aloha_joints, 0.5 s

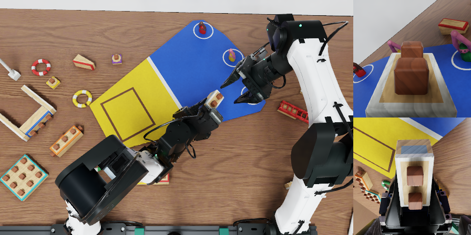R joints 4 117 109 -89 -39 34, 355 -123 188, -13 61 -78, -58 -69 -44, 53. L joints -47 110 36 64 -9 25, 348 -69 119, 79 -58 -17, -59 -68 -44, 31. Camera 15 40 893, 36 -3 -93, 0 -100 3
[-0.820, 1.920, 0.627, 1.116, -0.164, 0.433, 0.31, 0.074, 2.043, 1.894, -1.558, -0.678, 0.596, 0.53]

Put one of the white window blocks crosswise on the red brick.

[-0.822, 1.921, 0.626, 1.110, -0.167, 0.434, 0.00, 0.088, 2.041, 1.844, -1.524, -0.698, 0.610, 0.54]
